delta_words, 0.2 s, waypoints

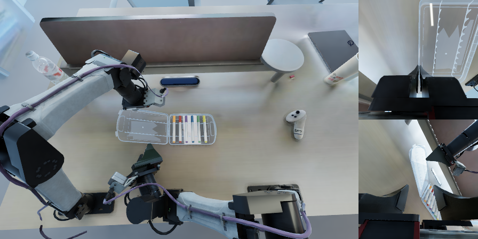R -128 544 76, -47 15 87, 51 -76 41, 74. L -180 549 261, 17 99 0, 1 0 -100, 2. Camera 625, 0 93 36, 100 0 0

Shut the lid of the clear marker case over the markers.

R left 11 down 10 away 9 ccw 1 tipright 2 open 10 L left 17 up 21 near 12 tipnear 3 ccw 2 tipleft 11 close 2
